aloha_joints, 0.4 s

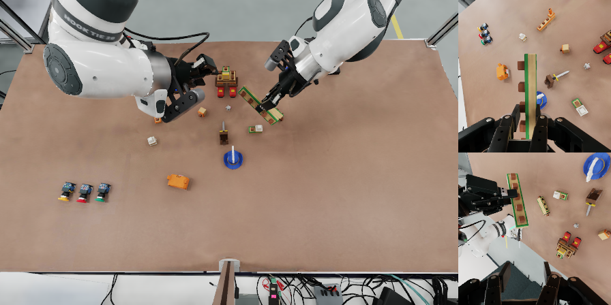R joints 42 22 -17 -73 51 79 10, 432 -42 455, -52 51 -68, 12 -75 -65, 53. L joints -44 -5 7 -125 -35 139 109, 460 118 345, 8 -54 -84, -84 42 -35, 27. Camera 826 28 928, -33 -2 -94, 0 100 -2
[-0.768, -0.093, 0.123, -2.188, -0.612, 2.435, 1.905, 0.30, 0.730, 0.389, -0.290, -1.280, 0.889, 1.383, 0.168, 0.60]

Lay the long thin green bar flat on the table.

[-0.819, -0.085, 0.115, -2.123, -0.785, 2.464, 2.186, 0.00, 0.699, 0.411, -0.266, -1.252, 0.911, 1.381, 0.182, 0.59]
